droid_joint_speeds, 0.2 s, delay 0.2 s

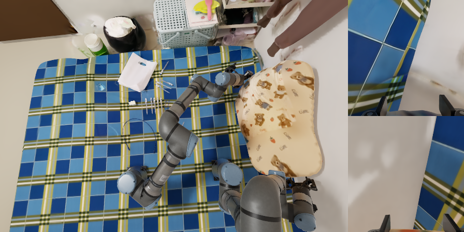R joints -190 -85 -147 -5 125 75, -56 -710 141, 48 -54 -69, -7 76 -64, 71. L joints -130 -154 -45 -25 62 -79, 596 -533 136, 19 -77 -60, 35 -52 78, 71. Camera 153 -23 1144, 23 2 -97, -8 -100 -4

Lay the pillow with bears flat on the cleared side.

[0.00, 0.00, 0.00, 0.00, 0.00, 0.00, 0.20, 0.00, 0.00, 0.01, 0.00, 0.00, 0.00, 0.20]
